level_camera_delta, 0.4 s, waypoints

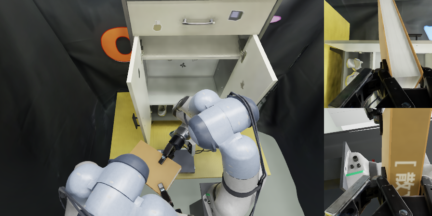R -22 916 236, -59 -5 -80, -8 -99 11, 40. L -24 903 124, -43 9 90, -6 -100 8, 41. Camera 1343, -2 85 53, 100 2 0

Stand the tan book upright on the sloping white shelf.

R500500500500500500460 L500500500500500500534
